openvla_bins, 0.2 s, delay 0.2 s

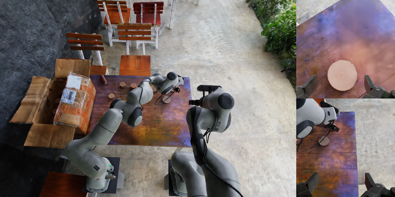R 317 30 1019, 1 5 100, 100 4 -1, 88. L 221 -85 1505, 16 22 96, 82 51 -25, 88. Camera 1277, 1 -50 -86

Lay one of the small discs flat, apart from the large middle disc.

128 128 128 128 128 128 255 128 128 128 128 128 130 255
